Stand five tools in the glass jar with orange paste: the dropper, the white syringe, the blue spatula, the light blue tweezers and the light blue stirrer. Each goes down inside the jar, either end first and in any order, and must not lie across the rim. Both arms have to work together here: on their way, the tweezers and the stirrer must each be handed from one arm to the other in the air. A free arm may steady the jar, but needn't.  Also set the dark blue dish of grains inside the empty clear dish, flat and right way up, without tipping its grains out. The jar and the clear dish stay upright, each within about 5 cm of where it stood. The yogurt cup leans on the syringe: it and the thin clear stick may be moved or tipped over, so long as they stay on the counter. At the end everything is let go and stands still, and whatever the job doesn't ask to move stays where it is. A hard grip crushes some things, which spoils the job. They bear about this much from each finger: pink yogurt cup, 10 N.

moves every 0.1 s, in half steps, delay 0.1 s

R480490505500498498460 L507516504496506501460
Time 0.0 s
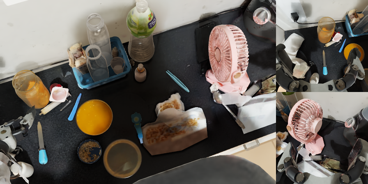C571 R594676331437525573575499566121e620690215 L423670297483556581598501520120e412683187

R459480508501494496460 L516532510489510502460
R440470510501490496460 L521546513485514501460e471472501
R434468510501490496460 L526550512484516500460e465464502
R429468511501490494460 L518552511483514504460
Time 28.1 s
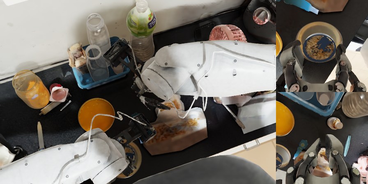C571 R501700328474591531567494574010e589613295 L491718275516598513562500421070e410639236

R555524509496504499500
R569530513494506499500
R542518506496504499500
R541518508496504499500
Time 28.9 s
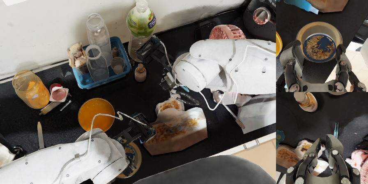C571 R521709332476593526570498572010e603616292 L490718275516598513562500421070e410637237

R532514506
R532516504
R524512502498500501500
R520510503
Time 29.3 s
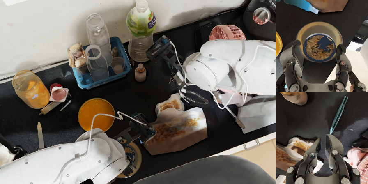C571 R527712333476594526570498572010e607618290 L491718275516598513562500421070e410637237

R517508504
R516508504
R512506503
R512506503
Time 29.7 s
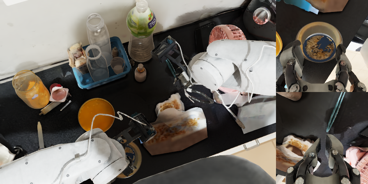C571 R531714334476594525570499571010e609619289 L491718275516598513562500421070e410637237

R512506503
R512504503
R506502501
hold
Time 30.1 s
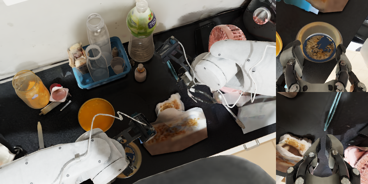C571 R532715334476594525570499572010e610619289 L491718275516598513562500421070e410637237

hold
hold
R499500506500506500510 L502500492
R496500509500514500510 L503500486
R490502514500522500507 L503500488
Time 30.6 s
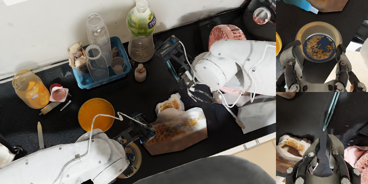C571 R533715335476594526572499569016e610619289 L491718274516598513562500422070e410637237

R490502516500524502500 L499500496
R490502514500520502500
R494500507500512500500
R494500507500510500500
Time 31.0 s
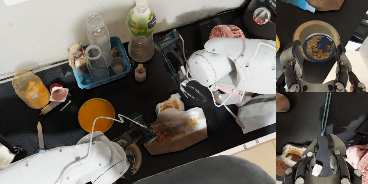C571 R531715338480594529582500557019e607620291 L491718273516598513562500421070e410637236

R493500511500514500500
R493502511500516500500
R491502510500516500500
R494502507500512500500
